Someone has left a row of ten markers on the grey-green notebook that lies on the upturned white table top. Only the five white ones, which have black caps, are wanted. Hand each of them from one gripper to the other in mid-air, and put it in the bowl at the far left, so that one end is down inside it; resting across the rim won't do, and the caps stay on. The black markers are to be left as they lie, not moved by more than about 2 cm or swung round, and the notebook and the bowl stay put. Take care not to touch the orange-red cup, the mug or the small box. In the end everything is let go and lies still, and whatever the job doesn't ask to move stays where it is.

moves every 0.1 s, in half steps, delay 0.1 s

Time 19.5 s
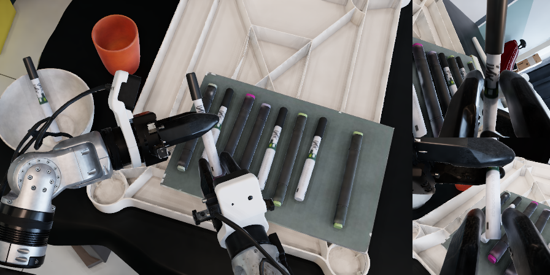C565 R503652312469519593595501531022e538639227 L504644322593508535526418449013e444647268

R509494470 L497494509
R519494463496504501500 L481488525
R527494465494508502500 L465486538499496503490
R538500477485518503500 L434494549496484519490
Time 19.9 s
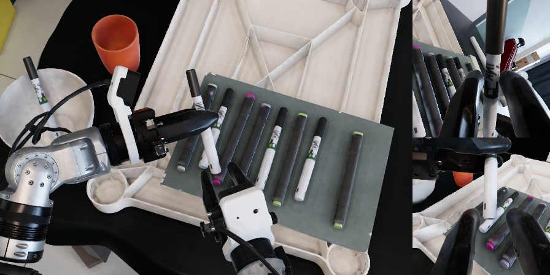C565 R506652306471521593595500530022e540638224 L502642325593509535527419448013e443645270

R544506487478524503500 L412502552493474533490
R545512496473528503500 L396506553496466544490
R549516498471530503500 L390506552497466545490
R549518501471530503500 L387506551497466545490
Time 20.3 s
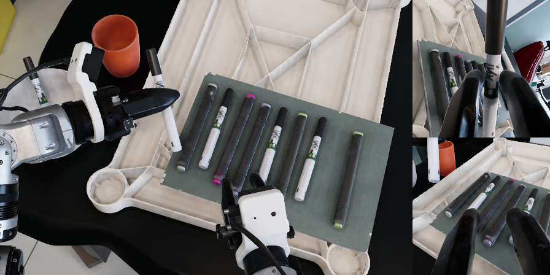C565 R514654305486534593599504514022e542637223 L487644333582531548553427457013e438642275

R547518502471530503500 L385506551495464547490
R548518504472530502500 L386510550492464546490
R550522503471530503500 L384512549493464548490e447458518
R550522503471530503500 L382516550493464548490e441454513
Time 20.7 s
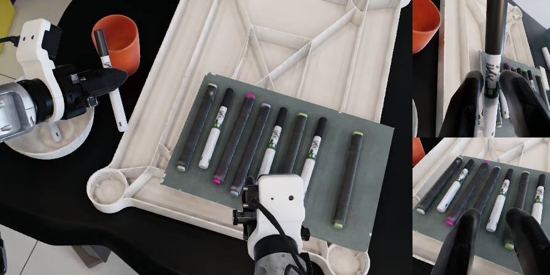C565 R522656306502549587600505495022e542636227 L467645341559553561579446471013e433637279

R550524503471530503500 L386516550495462547490
R551524504469532501500 L406542543493462543490
R549526505469532501500 L412566537495462547490
R542530508471530503500 L436576526497468538490
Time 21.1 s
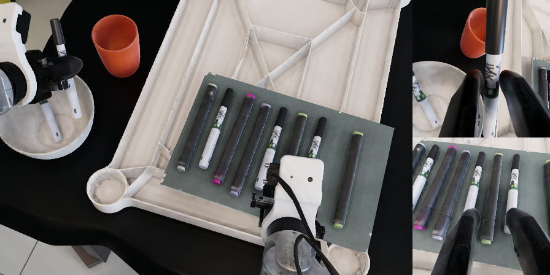C565 R530660307516563576597503477022e540635233 L452651348531568567594468488013e427633280

R534534508471528503500 L458572516498476530490
R522524504482520502500 L475542509501486516490
R514512500491510501500 L479516509502490511490
R507502500 L481502508502494506490
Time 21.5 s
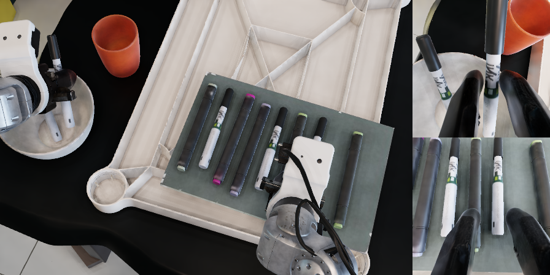C565 R534664308525571566594500465022e538634238 L449660349519571568598478496013e428635279

L483500507502494503490
L483498507502494503490
L483496507502494503490
L486498504502494503490
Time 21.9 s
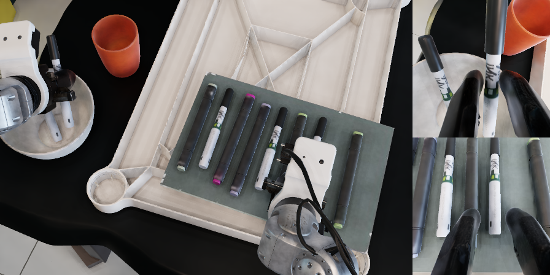C565 R534664308525571565594500465022e538634238 L449661349518571568598479496013e428635279

L488498503
L492498503
hold
hold
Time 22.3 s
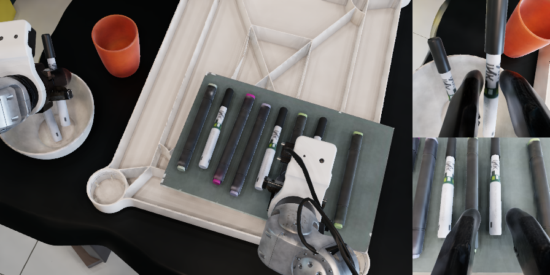C565 R534664308525571566594500465022e538634238 L447661350515571569598480498013e428635279

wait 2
R507510500 L500512500
R513522501 L498524501
R511528502 L500530500
R511532498 L502532499
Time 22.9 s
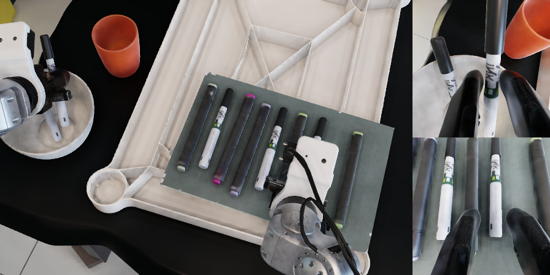C565 R535666309524571566594501465022e538634238 L447663350515570570598480499013e428635278

R505528497 L503528498
R501526497 L503526498
R502522499 L503522498
R501520497 L502520499
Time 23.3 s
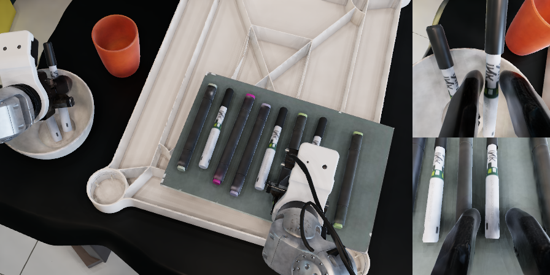C565 R536670309524571566593501464022e538635237 L447667350515570570598480499013e428636277

R501514497 L502514499
R499510498 L503510498
R499506498 L503506498
R499506498 L503506498
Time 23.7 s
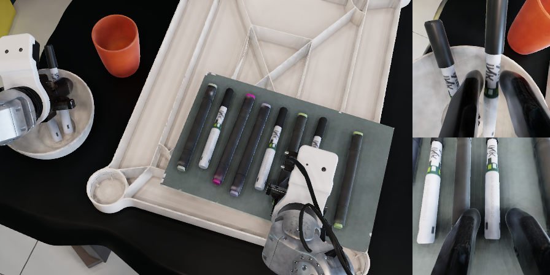C565 R536671309525572565593501464022e538635237 L446668350515570570598480499013e428636277

R499504498 L503506498
R499504498 L503504498
R499504498 L503504498
hold
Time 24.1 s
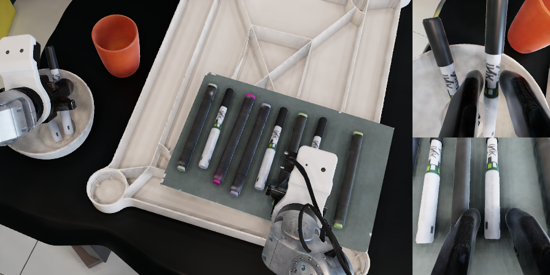C565 R536672309525571566593500464022e538635237 L447668350515571569598480499013e428636277

hold
hold
hold
R499502498498500501478 L500500500500500500530
R499502498498500501478 L500498500500500500530
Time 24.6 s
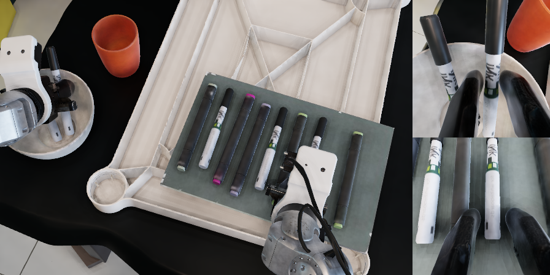C565 R536672309524571566594501465013e537635237 L447668350515571569598480499019e428636277

R501502497497500499488 L498474497500500500523
R499502498497500499488 L498452494500500500505
R499476498504496499488 L511418483502512482500
R497450499509490499490 L521398474505524465500
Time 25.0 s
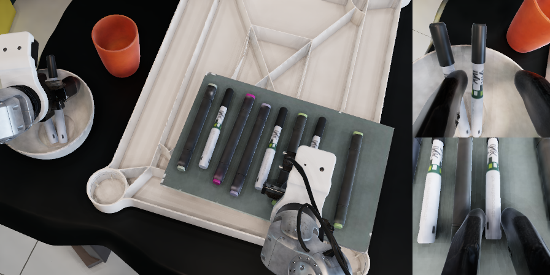C565 R536672309525572565594499465013e538635236 L447663349517571569598479497041e427636277

R481428503524476501490 L544404451506532455500
R462416511536466500490 L568418433507534450500
R437424513544458502490 L588440422508536447500
R425436514546456500490 L591456417508536447500e495526450
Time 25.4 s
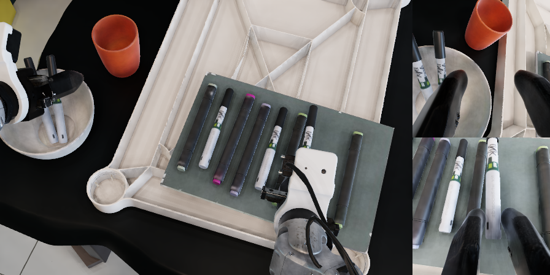C565 R531661308512561578598504482013e541635232 L456649339548560565586453480041e425636273

R416450515546456500490 L596468417509536448500e502528446
R415458513547458498490 L597470418509536448500
R415462513548458497490 L610476427508538447500
R413464510548458497490 L608482435508536451500
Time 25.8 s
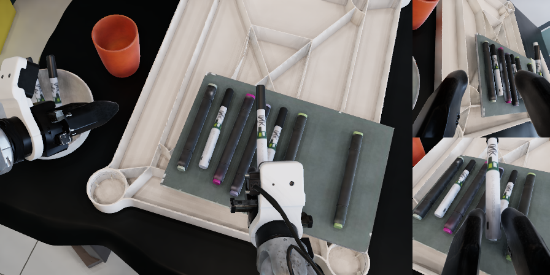C565 R516657310490541591599506509013e541637229 L473645325576537553560430462041e428641265

R418466511545460499490 L614492455507534452500
R426472508538464499490 L621494472508536451500
R458480506526478499490 L610502499507526467500
R479484502514490500490 L596514510501516483500
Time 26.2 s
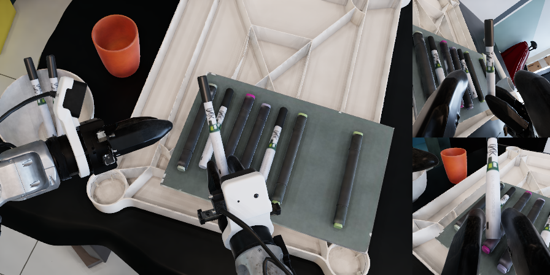C565 R504653311470522593595502530013e539639228 L493643320592510539530419449041e436646264

R496488501507498500490 L574512513498508494500
R498490501 L557512510
R496488501 L533508502
R498488501 L518506498
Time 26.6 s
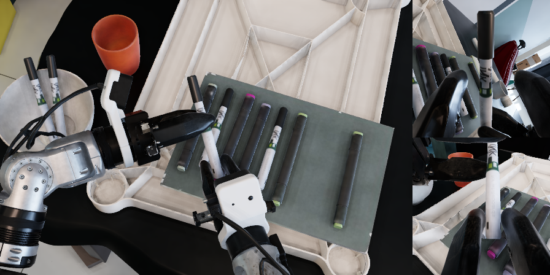C565 R504653311470521593595501531013e538639228 L503644323593508536527418449041e442646268

R497490499 L508502494
R498492501 L507500496
R498496501 L507498496
L507498496
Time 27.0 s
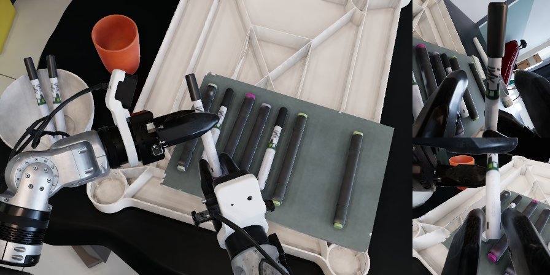C565 R503652311469519593595500531013e538639228 L503645323593508536527418449041e443646268

L507498496
L504498495
hold
hold
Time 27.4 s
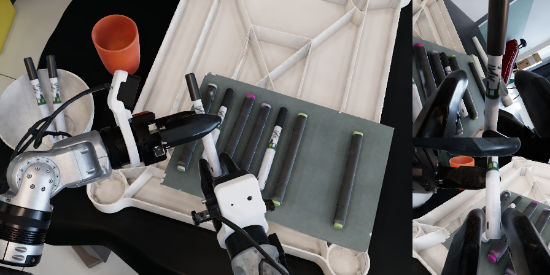C565 R503652311469519593595500531013e538639228 L504645323593508536527418449041e443646268

hold
hold
hold
L499500498500500500460
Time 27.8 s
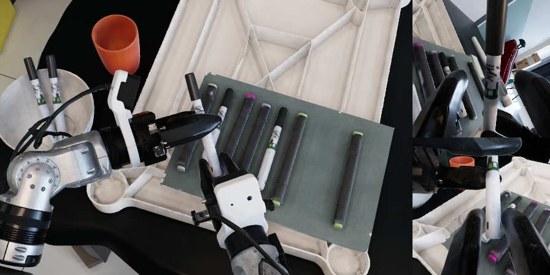C565 R503652311469519593595500531013e538639228 L504644323593508536526418449035e443646268

L499498498500500500460
L499500498500500500472
L499498498500500500488
L499500498500500500488
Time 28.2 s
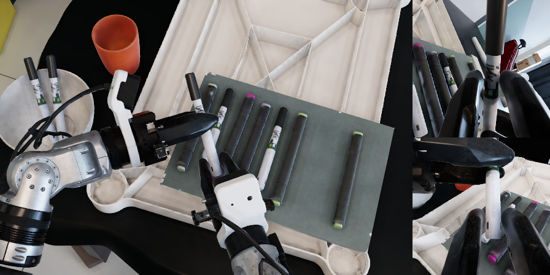C565 R503652311469519593595500531013e538639228 L504644323593508536527418449014e443646268

L499500498500500500488
hold
hold
R502500499500500500514
R502500499500500500510
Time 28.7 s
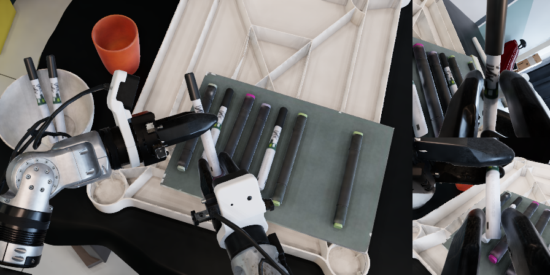C565 R503652311469519593595501532014e539639228 L504644322593508536527418449014e443646268

R506498484500500500507 L499498503
R509494470 L495494511
R513492462498502501500 L480488523501496502490
R515492466497504502500 L461484536499494503490
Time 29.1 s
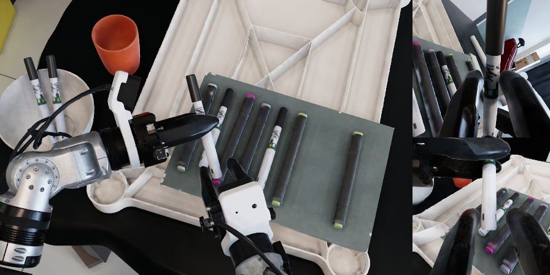C565 R505652308470520593595500531022e540639225 L504643322594508535526418449014e442646269

R520500479487512502500 L426492545495480518490
R523506492481518503500 L400500545490464531490
R519512499476522504500 L384500539488456537490
R521514503475524502500 L381498534490456538490
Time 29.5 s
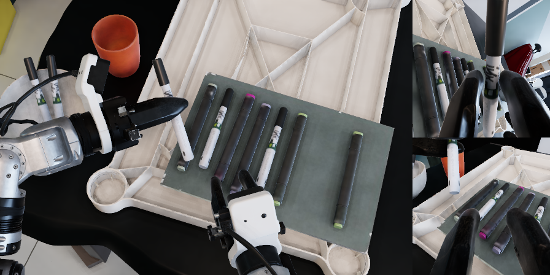C565 R510653306482530594598503518022e541638224 L487644330582527550549422461013e437644270

R519514507475524502500 L376502535491456540490
R519516507475522502500 L378502533491456540490
R520518508475524502500 L376504535488454539490
R523520509472524502500 L375504533488454539490
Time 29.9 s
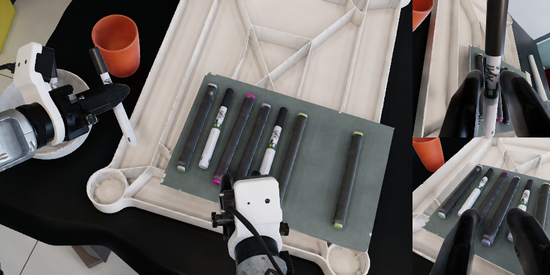C565 R513655307494541591600505505022e540638228 L469645335561546565572434478013e433642271

R522522507472524502500 L375504533487454538490
R523522506472524502500 L374506534487452538490
R522522507474526501500 L372508535487450538490
R524522508474526501500 L370514532488450539490
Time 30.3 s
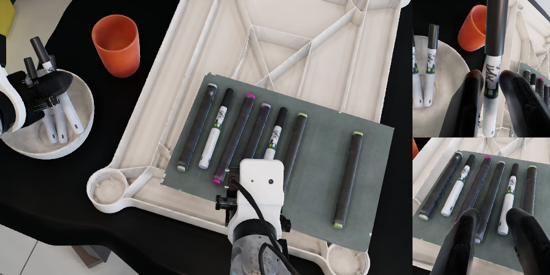C565 R517658309508554584599504488022e537638234 L449646340531562572588453502013e427638273

R520522508473524503500 L382538529488450539490
R520524508473524503500 L389562524487448542490
R517526511472526502500 L423574515490458536490
R514528510474526501500 L453570510493470526490
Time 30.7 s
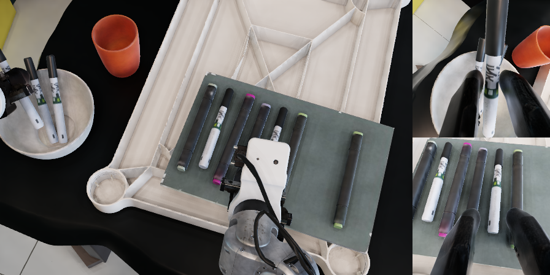C565 R520661311520566573596502472022e533637240 L434655343499570571592473527013e426637273

R506520506481516501500 L474542505497482517490
R507512500491508501500 L479518504498488511490
L481502503500492507490
R497498502 L483500504501494504490
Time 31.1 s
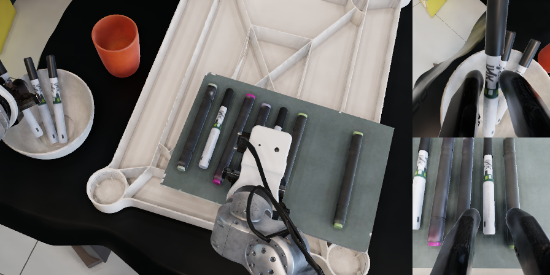C565 R522664312525571565594499465022e530636244 L432660343492571570592479533013e428639272

R497498502 L485498503501494504490
R496498501 L485498503501494504490
R496498501 L487496502
L491498501
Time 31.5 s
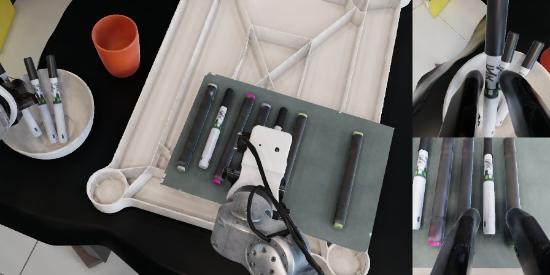C565 R522664312524572565594500465022e530636244 L431660344489571569592480535013e428639272

L494498502
L496498501
hold
hold
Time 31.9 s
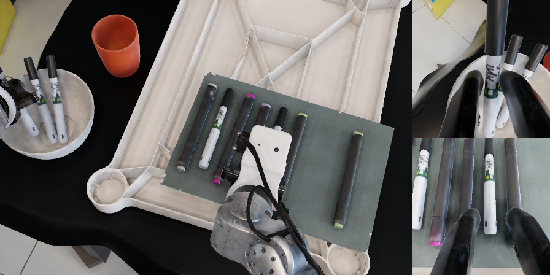C565 R521664312524571566594500466022e530636244 L430660344488571569592481535013e428639272

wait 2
R502510503 L503510501
R503522508500496500500 L504522499
R506530508 L504530499
R508532504 L505534497
R508528502 L503530498
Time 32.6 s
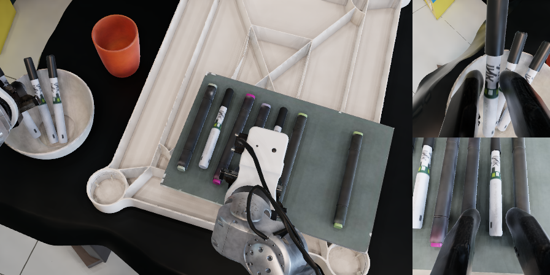C565 R521668313522572566595501468022e530636243 L430664344488570570591481536013e429640271

R506526498 L503528498
R506524498 L503524498
R505522497 L503522498
R503516498 L506516498
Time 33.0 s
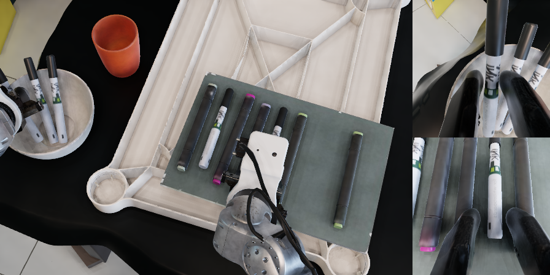C565 R521671313522571566594501467022e530637243 L430667344488570570591481536013e429640270

R502510499 L505510497
R503506498 L505508497
R501504497 L505506497
R501504497 L505506497
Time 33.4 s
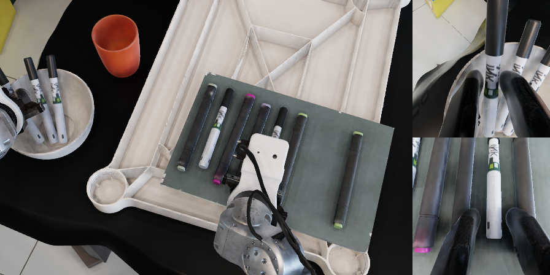C565 R522672313523572566594501467022e530637243 L431668344488571570591481536013e429641270

R501504497 L505506497
L503504498
hold
hold
hold
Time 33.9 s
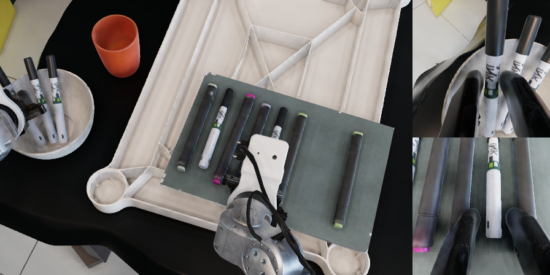C565 R522672313523571566594500467022e530637243 L431668343488571570591481535013e429641270

R500502500500500500477 L500500500500500500530
R500500500500500500477 L500500500500500500530
R502502499499500498488 L501476497500502500523
R502502499499500498488 L498450494500502500505
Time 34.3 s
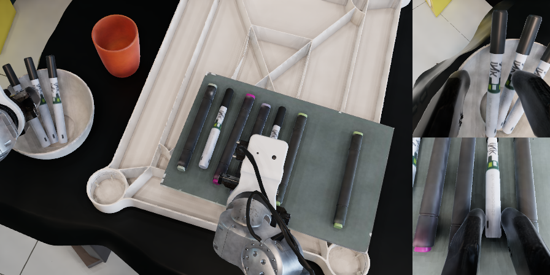C565 R521672313523571566594501467013e530637243 L431667343488571569592481535041e428640270

R502482499502498499488 L512418485504516485500
R502464499504496499490 L527398479510530469500
R494450502516484502490 L559410463514542459500
R489444505526474502490 L583424454516546456500
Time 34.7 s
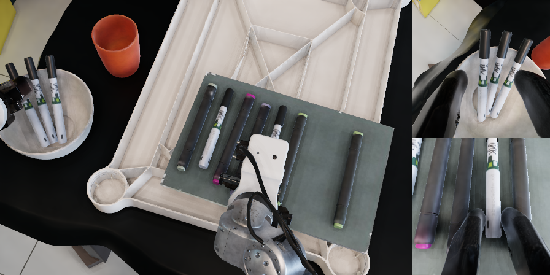C565 R522667312520568570596501472013e532637240 L436652339510568573592466519041e426639269

R479444504533466502490 L603446448516546456500
R472446504536464500490 L610460445515548454500
R466452503537464502490 L614474443513548455500
R457452505539464500490 L611478443514548457500
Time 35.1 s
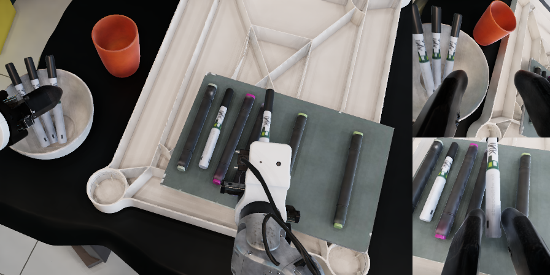C565 R519661312506556583599504490013e537637236 L452647331542556571583444495041e426641264

R455458504539466500490 L612482444515546458500e517520464
R453460502539466500490 L609484447517544460500e518516466
R455466501537466502490 L614488455517546460500
R454468500538466499490 L620488463514546457500
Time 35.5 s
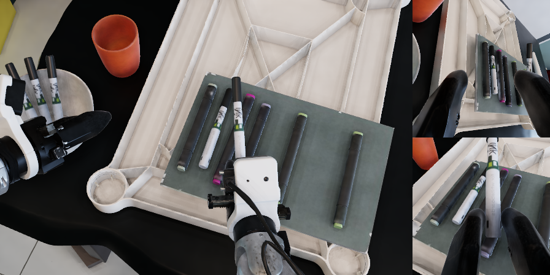C565 R511656312487538591599505512013e539637231 L472644322573534559560426469041e431644260

R454470500536466500490 L620496478514546459500
R460476498535468498490 L621504486510548462500
R478484500523480499490 L610510506507534474500
R493490500513492498490 L601510514503522483500
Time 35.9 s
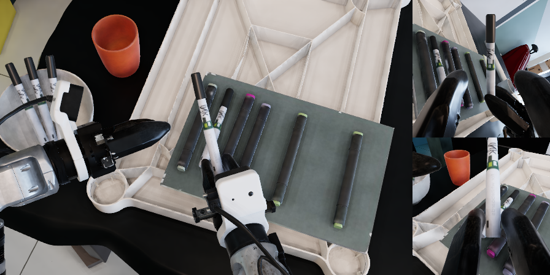C565 R503653311470521593595501531013e539638229 L492643320591511540532419450041e439647263

R501492502 L579510517502510492500
R503494501 L560510515
R503496501 L535506505
R503496501 L519502499
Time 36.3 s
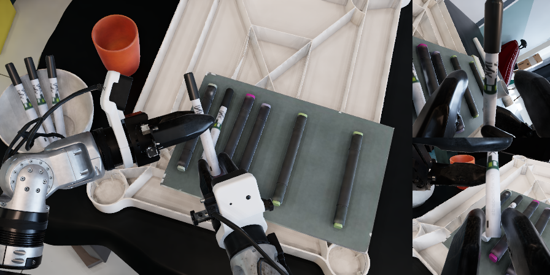C565 R503652311469520593595500531013e539639229 L503645323593508537528419449041e444647267

R503496501 L509498496
R503498501 L508496497
L507496496
L507496496
L507496496
L506496498
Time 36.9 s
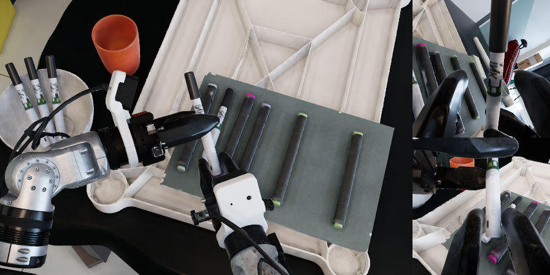C565 R503652312469519593595500531013e539639229 L503645323593509536528419449041e445647268

L504496499
hold
hold
hold
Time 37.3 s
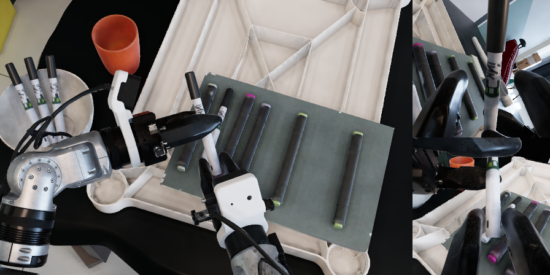C565 R503652312469519593595500531013e539639229 L504644323593508536527418449041e445647268

hold
L498498497500500500460
L495498496500500500460
L496498498500500500473
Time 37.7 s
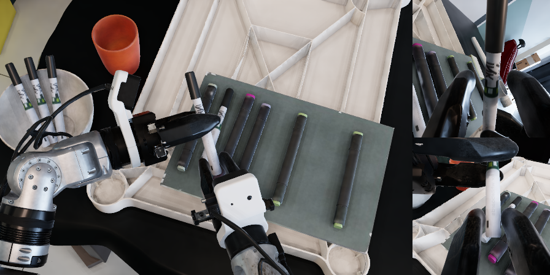C565 R503652312469519593595500531013e539639229 L504644323593508536526418449013e445647268

L496498498500500500488
L496498498500500500488
L498498497500500500488
hold
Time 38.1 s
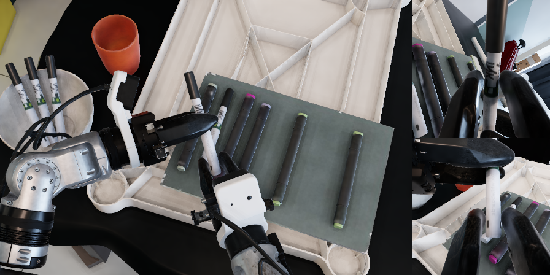C565 R503652311469519593595501532013e539639228 L504644322593508536527418449013e445647267

hold
hold
hold
R503502501498500501514
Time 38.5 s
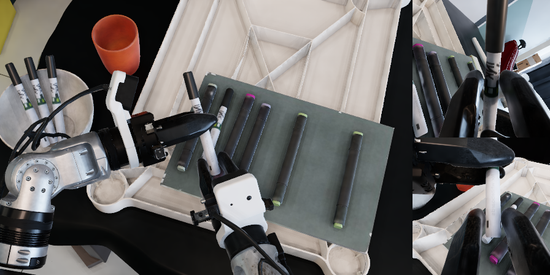C565 R503652311468518593595501532013e539638228 L504644322593508536527418449013e445647267

R503502501498500501509
R507498486498500501507 L499498503
R509494470 L495498511
R503496469497502502500 L481490525499498503490
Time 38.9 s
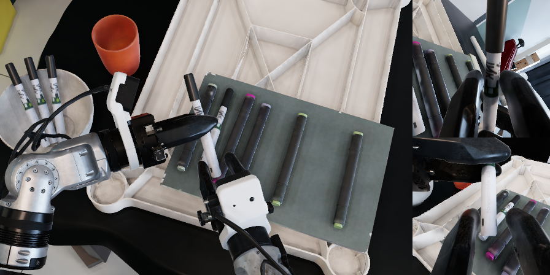C565 R505652309470520593595500531022e540638227 L504643322593507535526418449013e444646269

R498500479494506502500 L463486539499496506490
R492506498485516503500 L431492548497482521490
R492514510478522503500 L406500551493470536490
R486516519473524503500 L393502545493464543490
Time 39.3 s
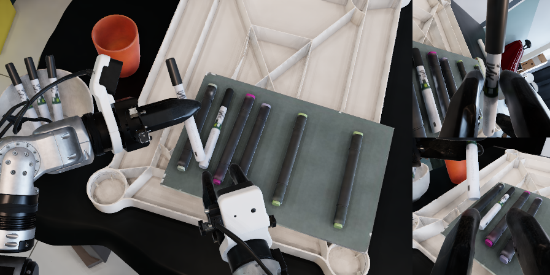C565 R505653308478527594597502522022e539639227 L494643328589518542538421453013e442645272

R487518521472526502500 L386500545492462546490
R487518521472526502500 L385502543492462546490
R494526521468528500500 L385502543492462546490e450470522
R494526521468528500500 L384504542492462546490e436462516
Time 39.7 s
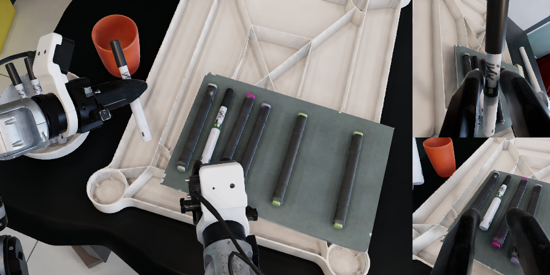C565 R503655312494540591600505505022e533640235 L475643336569543558568435467013e437641276

R490524521469526501500 L383506545491460547490
R492524520469528501500 L392506543490460543490
R492524520469528501500 L386512545491458544490
R492526520471526503500 L397534540491458544490e470474506
